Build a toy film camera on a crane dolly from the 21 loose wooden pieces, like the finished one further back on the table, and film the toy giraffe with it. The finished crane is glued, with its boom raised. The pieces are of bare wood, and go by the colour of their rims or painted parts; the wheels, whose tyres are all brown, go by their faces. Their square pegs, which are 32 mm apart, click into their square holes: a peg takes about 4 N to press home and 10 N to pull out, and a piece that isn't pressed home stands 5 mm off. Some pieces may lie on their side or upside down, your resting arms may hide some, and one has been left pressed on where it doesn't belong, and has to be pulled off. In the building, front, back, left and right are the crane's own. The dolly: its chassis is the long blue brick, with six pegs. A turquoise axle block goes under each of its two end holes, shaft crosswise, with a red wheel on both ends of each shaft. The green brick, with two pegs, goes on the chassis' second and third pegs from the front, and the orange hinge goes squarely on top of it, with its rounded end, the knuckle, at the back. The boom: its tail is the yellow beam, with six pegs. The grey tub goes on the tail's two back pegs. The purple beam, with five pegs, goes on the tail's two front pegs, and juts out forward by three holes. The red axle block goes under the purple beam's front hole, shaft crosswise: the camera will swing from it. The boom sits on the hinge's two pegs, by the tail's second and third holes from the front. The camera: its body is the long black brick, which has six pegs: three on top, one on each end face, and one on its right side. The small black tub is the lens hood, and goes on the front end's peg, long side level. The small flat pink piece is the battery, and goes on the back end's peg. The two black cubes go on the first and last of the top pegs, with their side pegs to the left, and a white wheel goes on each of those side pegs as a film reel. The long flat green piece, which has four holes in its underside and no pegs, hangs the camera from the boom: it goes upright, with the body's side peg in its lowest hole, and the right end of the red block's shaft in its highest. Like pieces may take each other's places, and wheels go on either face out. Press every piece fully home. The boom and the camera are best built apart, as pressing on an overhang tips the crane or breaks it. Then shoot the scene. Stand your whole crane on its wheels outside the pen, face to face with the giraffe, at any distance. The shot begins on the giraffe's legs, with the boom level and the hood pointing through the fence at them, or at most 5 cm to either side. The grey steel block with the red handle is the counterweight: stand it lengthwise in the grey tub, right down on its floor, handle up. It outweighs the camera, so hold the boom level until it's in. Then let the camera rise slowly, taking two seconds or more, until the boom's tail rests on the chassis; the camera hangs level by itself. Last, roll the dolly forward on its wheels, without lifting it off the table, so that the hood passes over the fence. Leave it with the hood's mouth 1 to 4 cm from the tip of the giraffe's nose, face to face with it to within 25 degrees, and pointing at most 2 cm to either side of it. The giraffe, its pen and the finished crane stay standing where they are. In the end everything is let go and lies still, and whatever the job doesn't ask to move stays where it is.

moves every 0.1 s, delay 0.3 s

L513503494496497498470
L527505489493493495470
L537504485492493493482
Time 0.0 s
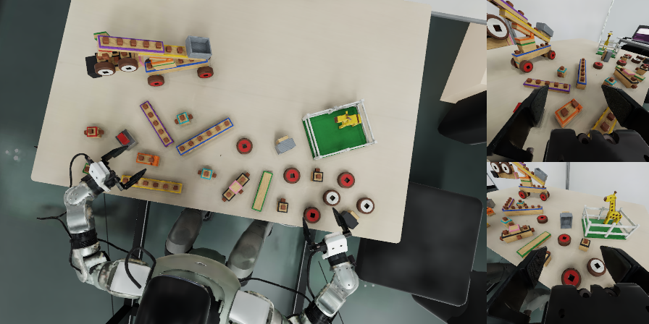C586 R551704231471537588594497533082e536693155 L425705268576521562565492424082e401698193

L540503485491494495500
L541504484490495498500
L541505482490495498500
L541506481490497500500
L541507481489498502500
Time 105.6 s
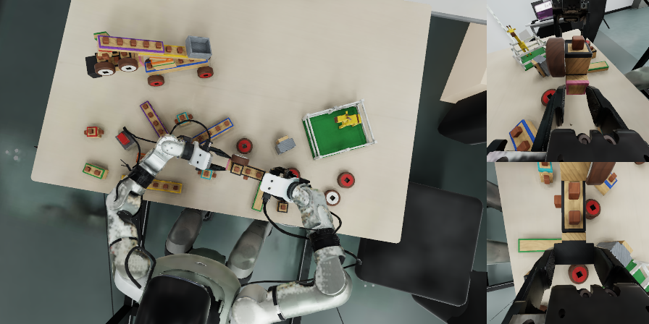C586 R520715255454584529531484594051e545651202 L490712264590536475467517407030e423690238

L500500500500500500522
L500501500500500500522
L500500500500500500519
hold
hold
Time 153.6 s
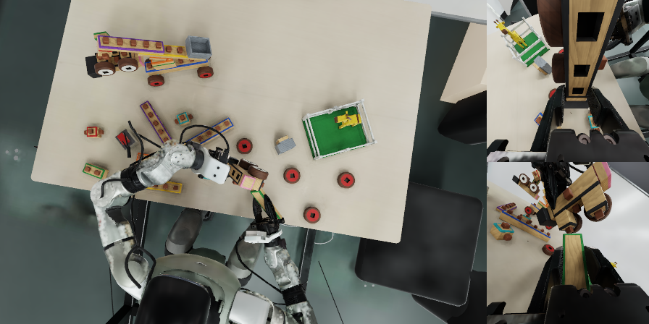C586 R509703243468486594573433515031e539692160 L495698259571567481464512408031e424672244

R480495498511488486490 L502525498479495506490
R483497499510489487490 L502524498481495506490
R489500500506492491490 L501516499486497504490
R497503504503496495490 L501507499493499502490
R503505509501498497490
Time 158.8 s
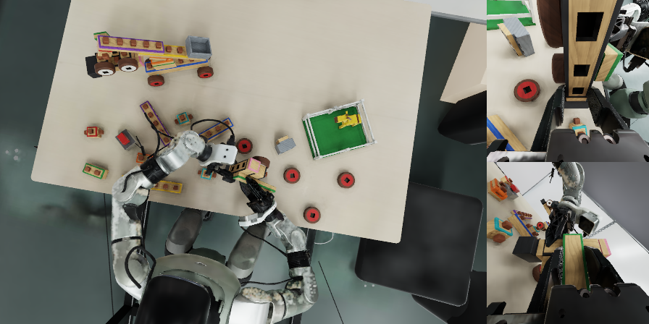C586 R499702255439477576549414513031e540699179 L495711259568564464476474407031e432678245

R498500498 L501501500
R498500498
hold
hold
hold
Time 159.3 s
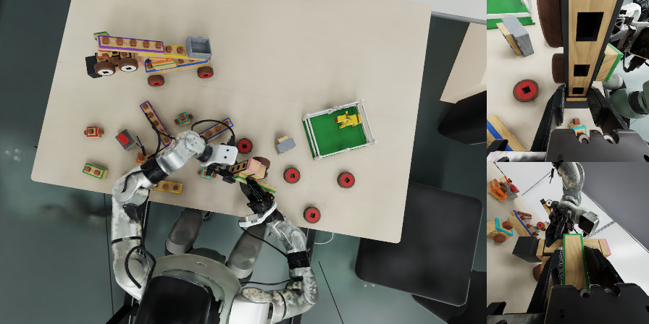C586 R500702254439477576549414513031e540699179 L496711259568564464475474407031e432678245

L501500500500500500521
L500500500500500500521
L500500500500500500518
R499497499 L499502501
R499497499 L499502501
R499497500 L499502501
R500497500 L499502501
R501491498501494495490 L492496504
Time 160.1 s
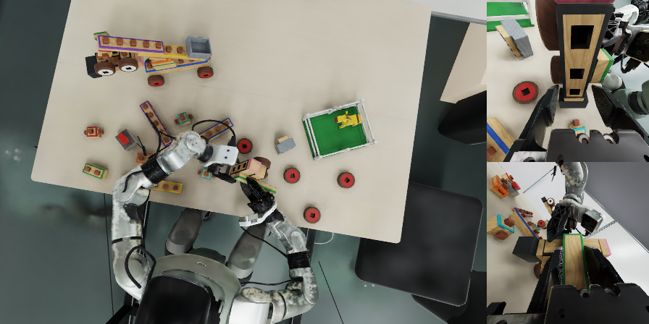C586 R500703254439478576547413513031e541698179 L496711258568564463475473407051e432678245

R502486495501488491490 L485489508
R503481493501485488490 L477486508500497498500
R504483492501485488490 L474485507500494496500
R506487490501486487490 L474492502499490492500
R506489489501487486490 L477498496498489490500
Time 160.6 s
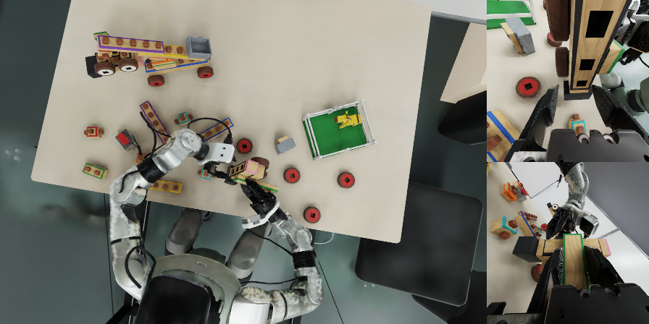C586 R499699253428484567536408516031e544693181 L491708261568564465477474406051e428677244

R507492487501488485490 L488498495498493492500
R508494487501488485490 L498494497500498495500
R509496486502489485490 L504495498
R510498485502490483490 L502497498
R510501484503490481490 L501498498
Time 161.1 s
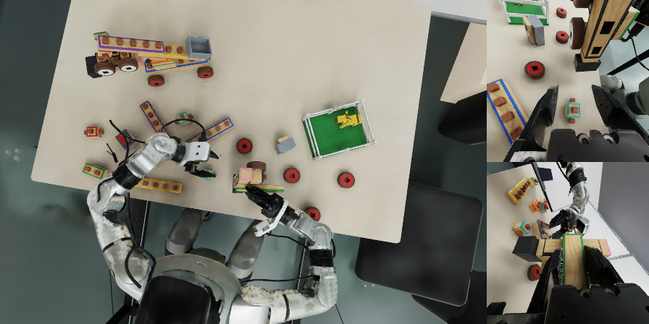C586 R501695247413501549509402519031e549683185 L482708261577558474487474404051e417678240

R510500486504491481490 L501498498
R510502488504492481490
R510504489505493480490
R508505490506493480490
R508507491506493479490
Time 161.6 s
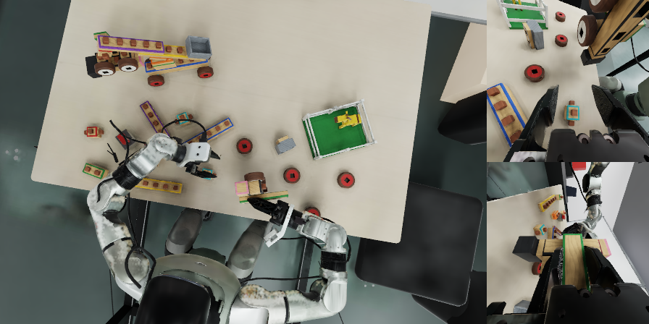C586 R504695239409524534479403514031e551676185 L483707261578557474486474404051e417678240

R508508493506494479490
R507509495507495479490
R507511496507496479490
R507511498508497479490
R507512500508498479490
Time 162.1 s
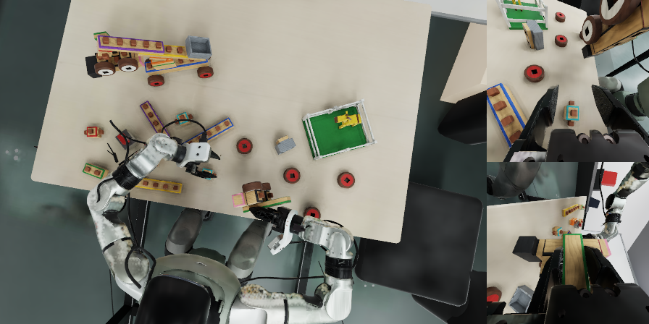C586 R506699233416549524450413502031e552670184 L483707261578557474486474404051e417678240

R507513501509498479490
R506514502509499479490
R506515503509500478490
R506515505510500479490
R506515505510501479490
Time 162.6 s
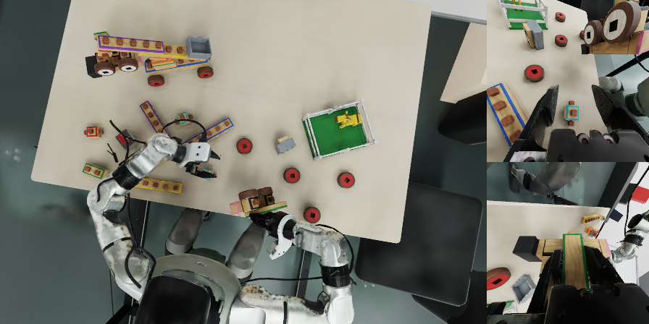C586 R508705230433570524426433489031e552667181 L483707261578557474486474404051e417678240

R507516505511501479490
R507516505511502478490
R507517506512502479490
R507517506511503479490
R507520504511504479490
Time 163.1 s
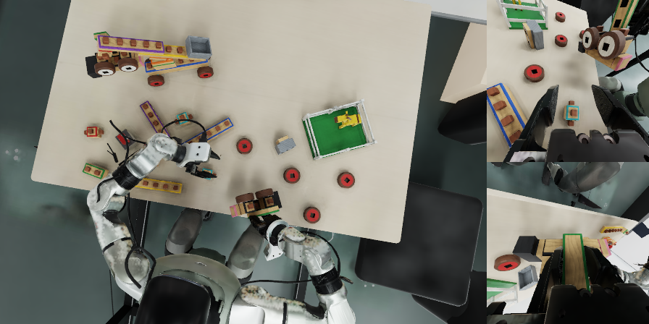C586 R509713229457584532410461479031e552666179 L482707261578557474486474404051e417678240

R507521504511504480490
R506515503508504486490
R506513503505503491490
R507513503503503494490
R505514503503503496490
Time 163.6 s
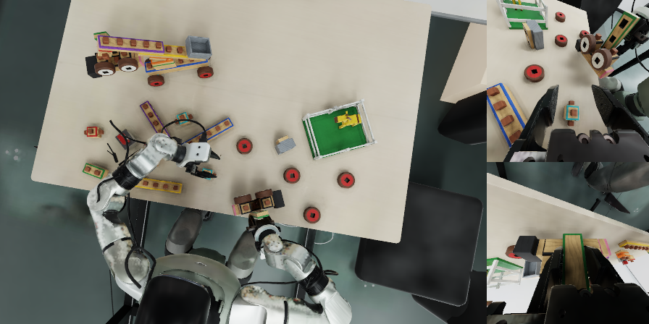C586 R510721229480587545403490476031e552672180 L482707261578557474486474404051e417678240

R506512503502503496490
R505510504502503497490
R505510503502503497490e496516498
R506510503502503497490e496516497
R507509503502503496490
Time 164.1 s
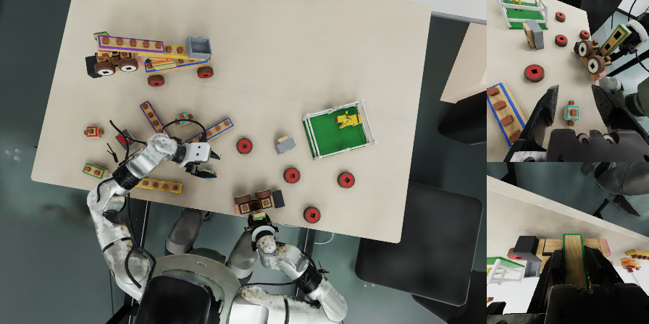C586 R510725229485587548403496476031e551677180 L482707261578557474486474404051e417678240

R508505505502503496490
R506504504501503498490
R505503502500503498490
R504502502
R504502502
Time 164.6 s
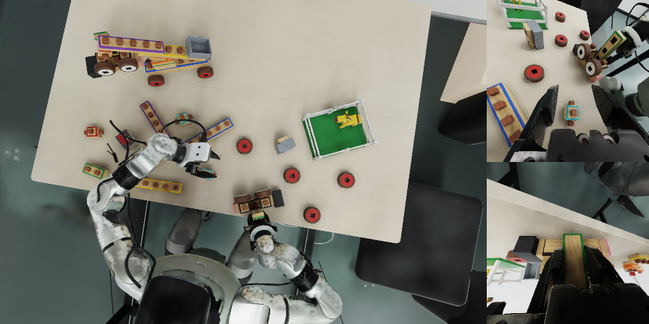C586 R510728229487586549403499477031e550681179 L482707261578557474486474404051e417678240

R503502502
R503502502
R502501501
hold
hold
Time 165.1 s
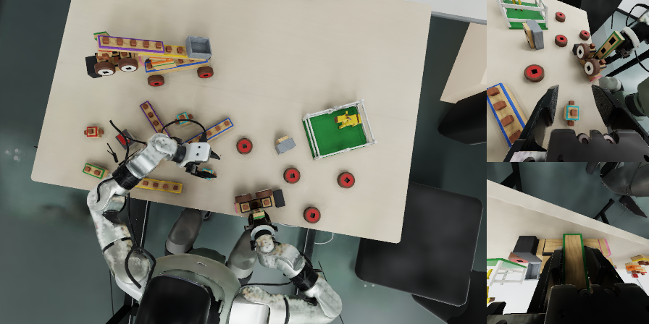C586 R511729229489586549402500478031e550682179 L482707261578557474486474404051e417678240

hold
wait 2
R500500500500500500521
R500500500500499500521
R500500500500499500518
hold
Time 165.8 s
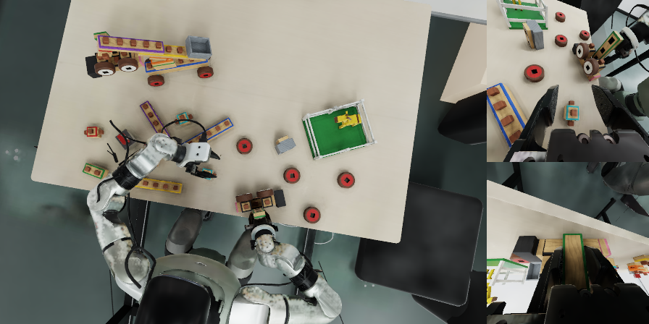C586 R511729230490586550402500479033e550682179 L482707261578557474486474404051e417678240

hold
hold
hold
R503491495500501500500 L486500506502494498500
R505482490 L472500511504488496500
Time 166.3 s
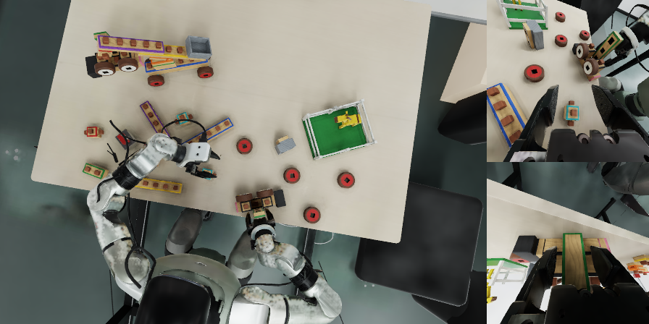C586 R511729230489586550402500479050e550681178 L482707261578557474486474404051e416678239

R502481489 L473497510504489495500
R506480491500505507500 L476493510506489494500
R514479491500509511500 L472494512506487495500
R515479495501509510500 L474495511505488496500
R516472509508508510500e491499470 L477494511506488496500
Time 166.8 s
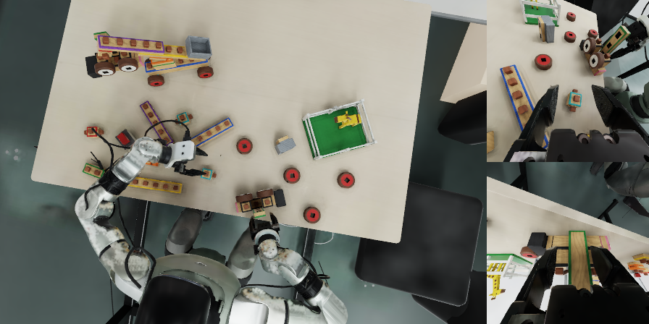C586 R515724226491587549402500481050e550674174 L473708264582555487499478403051e408678233

R526471512509511509500e490520466 L474496512507487497500
R530481502504511506500 L474497511506488498500
R532482498502507504500 L476499512508487498500
R533483495502505504500 L474504513508485499500
R528487495501504503500 L479503510507488499500
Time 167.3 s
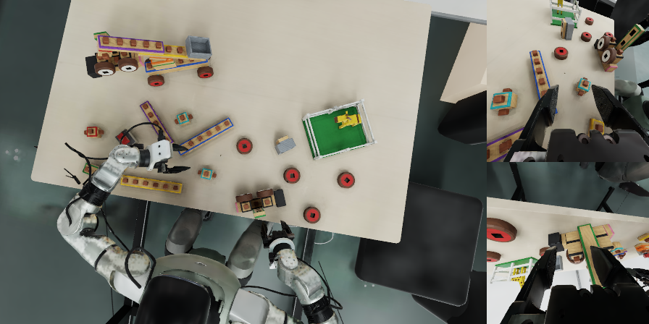C586 R525717223488585552401487498050e548668161 L459709268584554508519484403051e400676225

R518493498 L486507510508489499500
R507498499 L488514509507489500500
R503500499 L486518508506489501500
R502500500 L491510506505493501500
R502500500 L495510505504495501500
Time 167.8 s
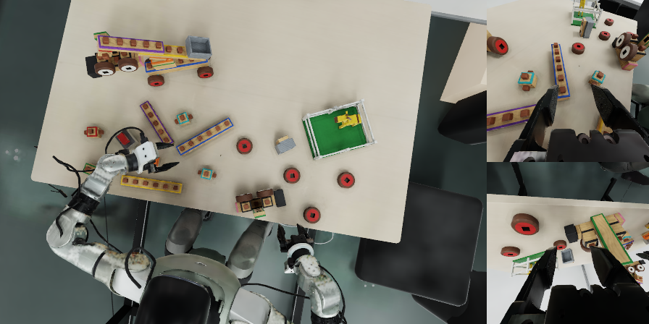C586 R533712222486584553401483501050e546670156 L450713272581552528538492408051e396675219

R502500500 L497512505504495502500
L498514504503496502500
L497514503502496502500
L497513502501497502500
L497512502501497502500
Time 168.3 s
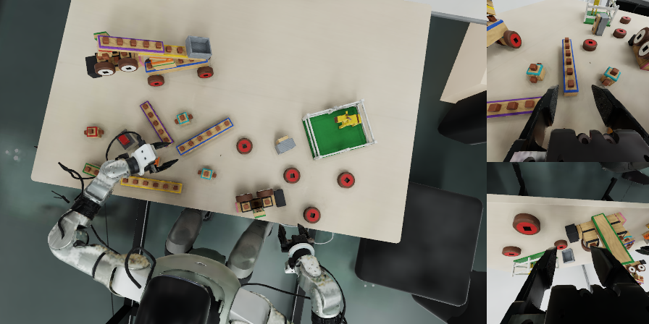C586 R534712222486583553401483502050e546670156 L449717274578550539546498411051e396678217

L497512502501497502500
L497512502501497502500
L497510501
L497507500
L497505499
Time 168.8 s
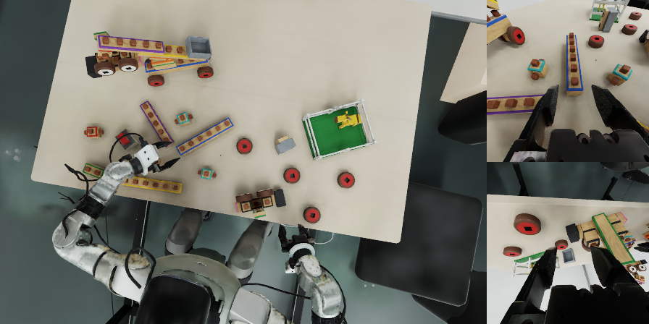C586 R534712222487583553401483502050e545670156 L449721276576549543550500413051e396680217

L498504499
L498504499
L498503499
L498502499
hold
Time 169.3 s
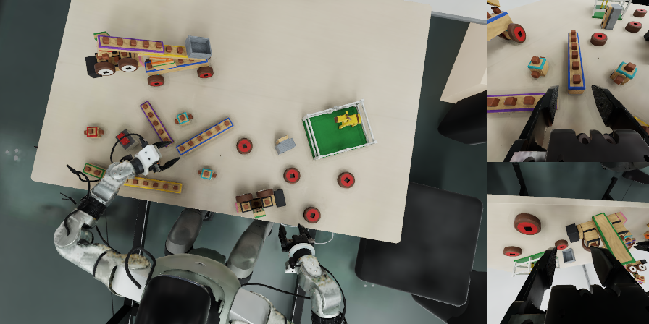C586 R534712222487583554402483502050e545670156 L449722276575550544550501414051e397681217

hold
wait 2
L507504503
L513508506
L515510507
L511510505
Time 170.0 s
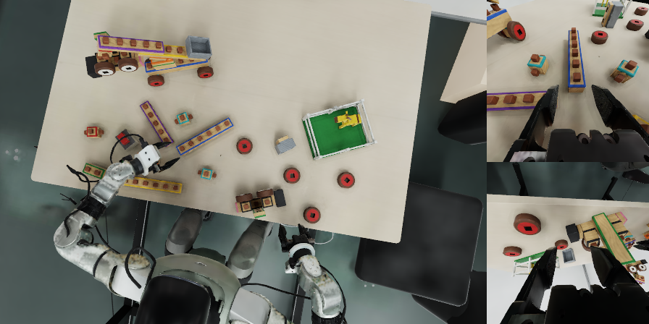C586 R534712222487583554402483502050e545670156 L449723275575550544550501414051e397682217

L507506503
L507504504
L507503504
L508504505
L507504504
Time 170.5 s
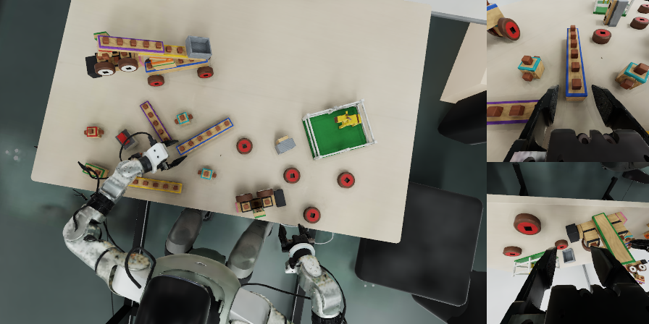C586 R534712222487583554402483502050e545670156 L453727278574551544550500414051e400686219

L508504505
L507503504
L505501503
L502499501
L502498501
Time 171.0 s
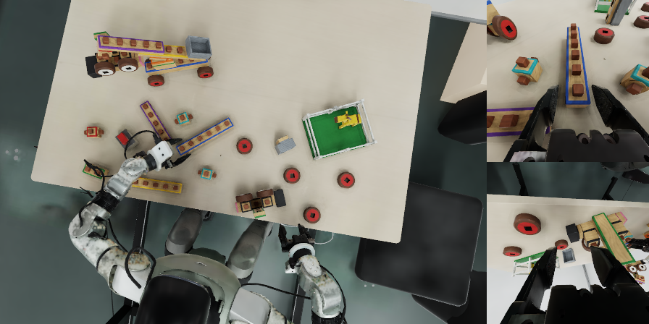C586 R534712222487583554402483502050e545670156 L456729279574551544550500414051e401688221

L502498501
L502498501
L502499500
hold
hold
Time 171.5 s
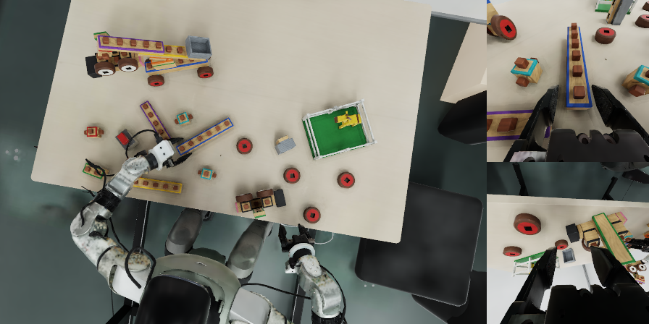C586 R534712222487583554402483502050e545670156 L456729280574551544551501414051e402689221

L501499500500501499460
L501499500500501499460
L500500500500501500463
L499500500501500500470
L500500500501500500470
L500500500500500500470
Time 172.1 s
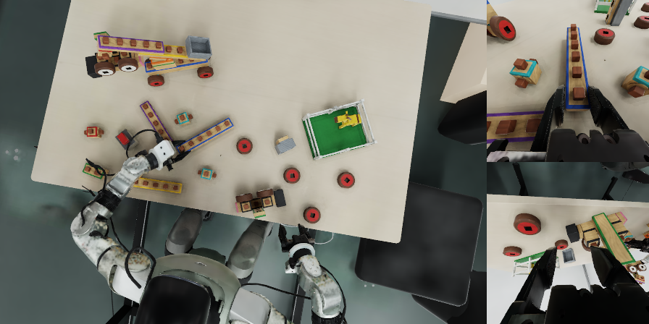C586 R534712222487583554402483502050e546670156 L457729280575551543550500413031e402689222

R505488507502497506500 L500487500500499500490
R509476515503494511500 L500475500500498500490
R510479513502495509500 L503464498500491499490
R506490505500498504500 L507459496500485498490
R502499500 L510465491500481498490
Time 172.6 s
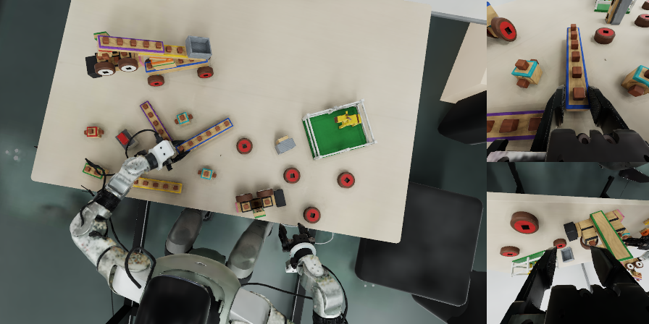C586 R535709224479581555403476498050e546670157 L456726280573552544551502414031e401687221

L511472489499480498490
L512481486499479498490
L512485485499479499490
L515492481499479499490
L517495479499480500490
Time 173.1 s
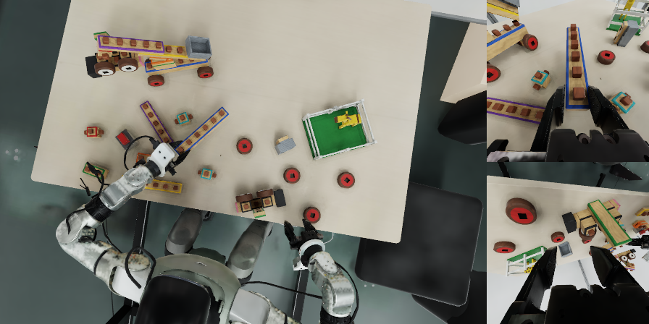C586 R536706226475580555404472497050e547668160 L459713277559550563572502431031e399683220

L518498477500480500490
L516501476499480501490
L515502477499481501490
L513502479499483501490
L509502484500487501490
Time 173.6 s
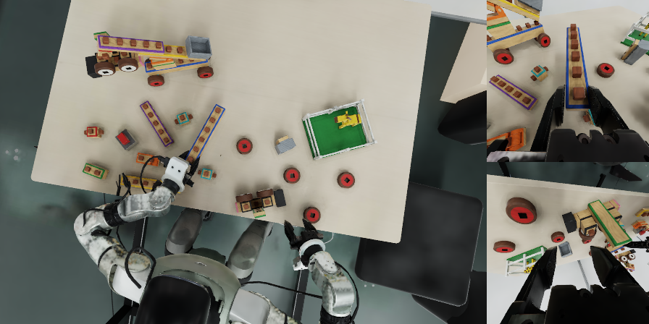C586 R536706226475580554404473496050e547668160 L467710270537550579591499458031e406692223

L505505490501491502490
L503508494501494502490e514514492
L503509496501497501490e510513490
L502509496501498501490
L501507498502498501490
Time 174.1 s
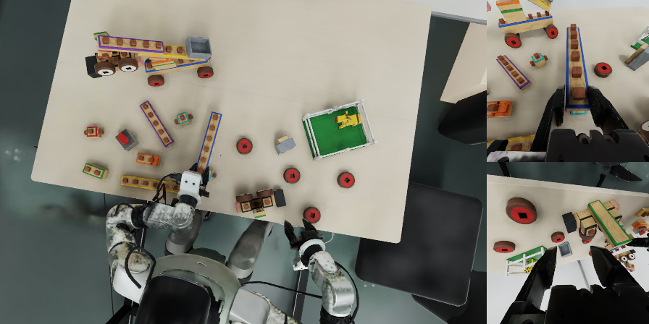C586 R536706226475580554404473496050e547668160 L471711263521551583597499476031e418702225

L503507497501498500490
L504509496
L503506496
L502504497e505507492
L502501497e505506494
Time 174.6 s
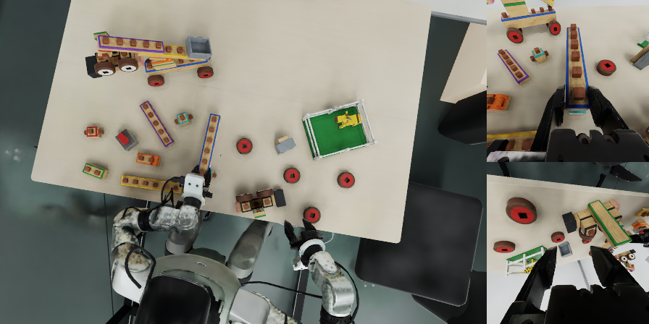C586 R536706226475580554404473496050e547668160 L472715263517551584598500481031e421706221

L501500498
L501499499
L502499498
L502500497
L502500498
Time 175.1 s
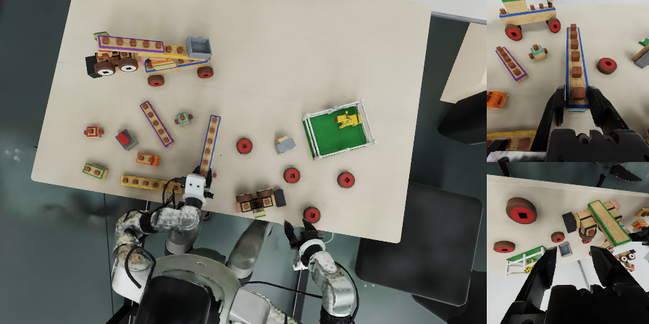C586 R536706226475580554404473496050e547668160 L472716262517551585598500481031e422708219

hold
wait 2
L501502500
L501504501
L501506501
L500507501
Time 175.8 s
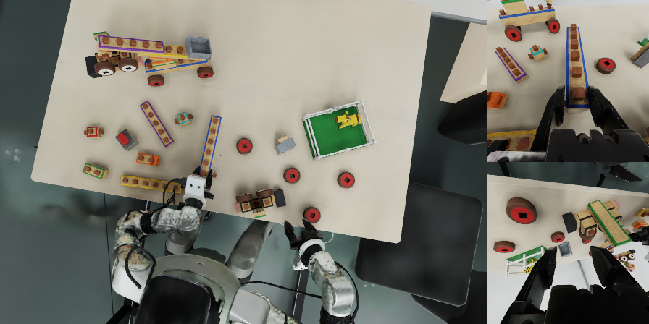C586 R536706226475580554404473496050e547668160 L472716262517551585598500480031e422708219

L500506501e503506490
L500505501e504507489
L499503502
L498503501
L498503501
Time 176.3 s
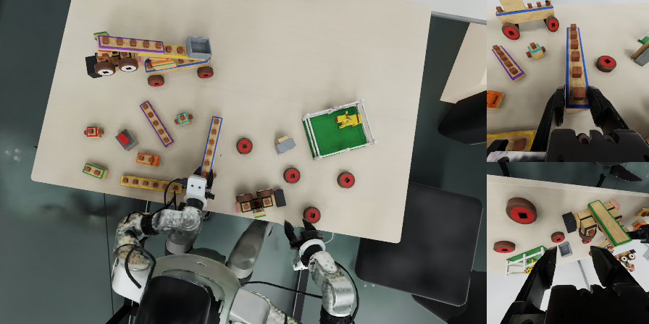C586 R536706226475580554404473496050e547668160 L473718262518550585598498480031e422709217

L498503500
L498503500
L498503500
L499503500
L500502500
hold
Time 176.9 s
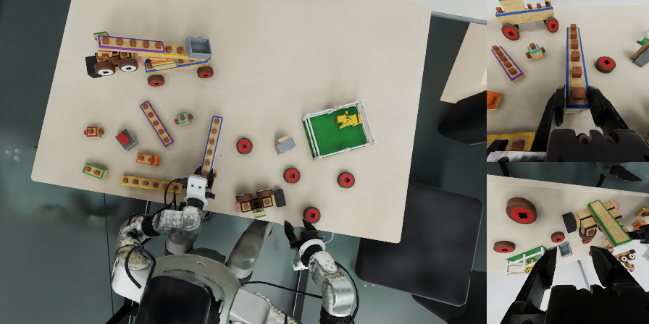C586 R536706226475580554404473496050e547668160 L473718262518550585598499480031e423710216

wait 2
L501504499500501500490
L501508498499501501490
L500513496499501502490
L499516495498501503490
L499516494498502504490e500505486
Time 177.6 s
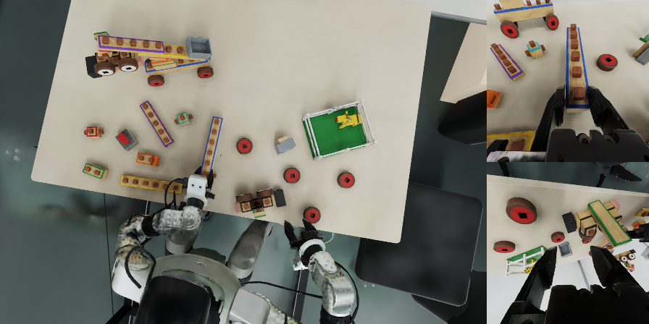C586 R536706226475580554404473496050e547668160 L473719262518551584598499479031e423710215

L499514495496502503490e503505489
L498513497494501504490
L498512496495502503490
L498512495496501503490
L498505498499501502490
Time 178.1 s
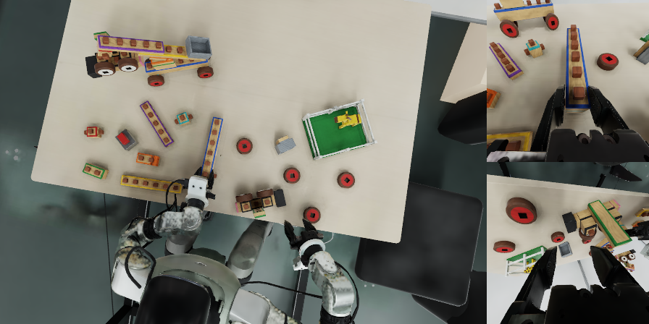C586 R536706226475580554404473496050e547668160 L473721262518550585598500480031e423711213

L499498501501499500490
Le504504493
Le504504492
L498502499
L499502499
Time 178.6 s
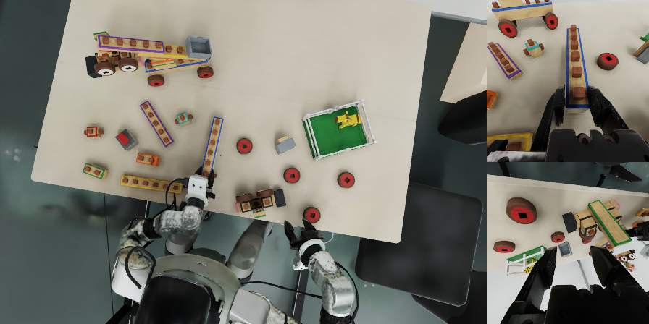C586 R536706226475580554404473496050e547668160 L473721262518550584598500479031e424711212

L499502499
L499502499
L499502499
L499501499
L499501499
